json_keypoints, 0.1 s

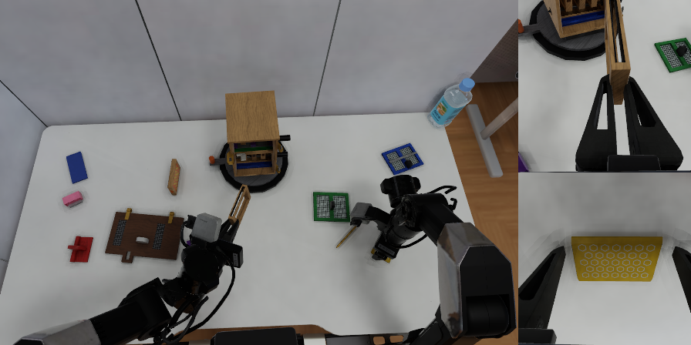R 271 -323 19, 1 1 -100, 82 -57 1, 87. L 286 38 169, 81 -42 -41, -39 -91 17, 12. Camera 72 -12 879, 42 -1 -91, -5 -100 -1
{"right": {"points": [268.9, -324.0, 138.7, 226.6, -293.0, 18.3, 314.6, -353.7, 19.2]}, "left": {"points": [189.8, 89.0, 218.4, 280.3, 23.7, 171.6, 292.7, 52.5, 166.3]}}

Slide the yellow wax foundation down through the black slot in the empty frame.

{"right": {"points": [268.2, -324.0, 131.3, 225.3, -293.2, 11.1, 313.1, -353.6, 11.5]}, "left": {"points": [189.8, 88.8, 218.6, 282.6, 28.9, 170.7, 290.4, 47.0, 167.4]}}
